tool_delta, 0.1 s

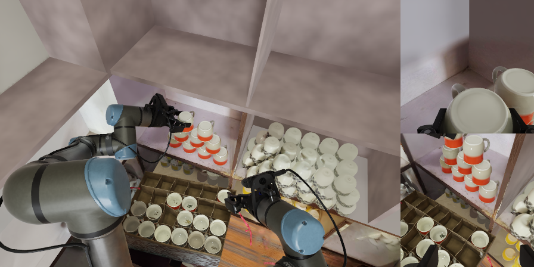R 131 730 351, -24 71 66, 94 0 34, 87. L -60 795 705, 80 48 36, 41 0 -91, 68. Camera 1002, 0 78 62, 100 0 0

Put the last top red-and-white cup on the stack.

R500500500500500500501 L498505505496500502476
